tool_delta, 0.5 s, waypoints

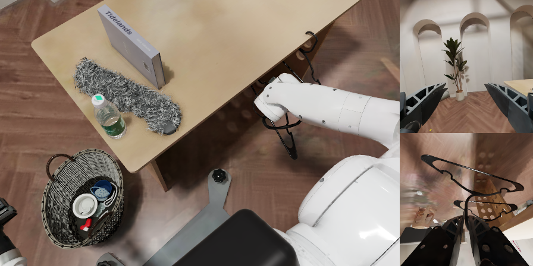R 295 833 480, 42 78 46, -66 -9 75, 6. L -509 627 120, -68 -8 73, 72 12 68, 79. Camera 809, 0 92 39, 100 0 0

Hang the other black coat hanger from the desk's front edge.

R493555500492493486494
